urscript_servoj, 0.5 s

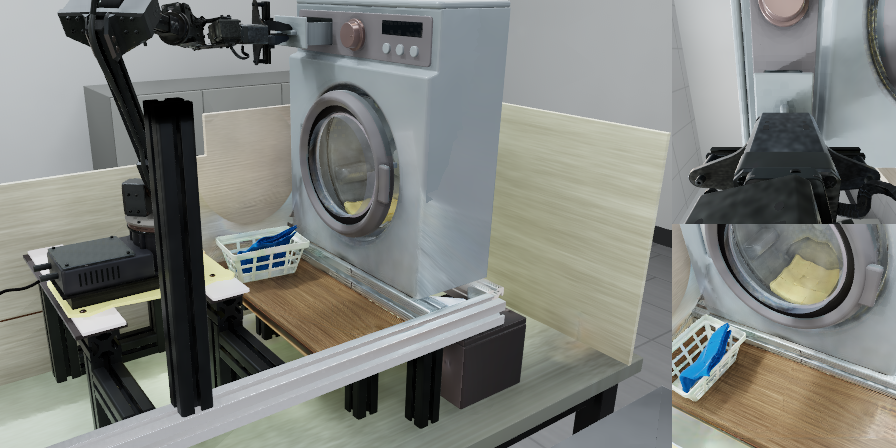R joints 46 -29 39 81 -47 15, 278 126 426, 100 -1 -1, -1 0 -100, 7. Camera -299 -882 497, 53 78 -33, 83 -56 0
servoj([0.8114, -0.5082, 0.6798, 1.4064, -0.8266, 0.2658])
rq_move(224)

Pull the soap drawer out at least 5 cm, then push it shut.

servoj([0.6778, -0.4000, 0.6001, 1.3139, -0.7154, 0.3503])
rq_move(255)
